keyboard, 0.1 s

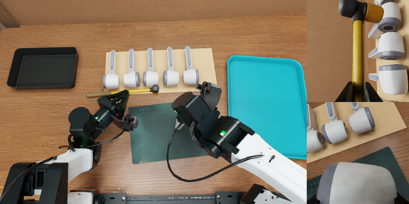R 110 634 226, -1 76 65, 94 23 -25, 51. L -108 661 275, 58 18 80, 1 97 -23, 13. Camera 801, -2 94 35, 100 2 0

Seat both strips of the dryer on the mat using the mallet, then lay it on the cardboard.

R> a1 f2 s2 i4 l2 x42 L> x13
